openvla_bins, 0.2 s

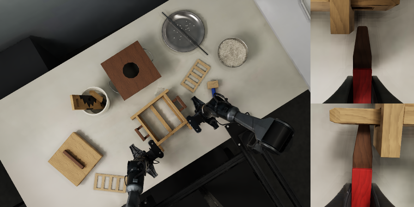R 199 52 1296, -10 18 98, -61 -79 8, 16. L -39 236 1275, 11 2 99, 63 77 -8, 16. Camera 1331, 0 -10 -100

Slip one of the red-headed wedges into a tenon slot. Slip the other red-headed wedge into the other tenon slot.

126 130 129 128 128 128 0 128 128 128 128 128 128 0
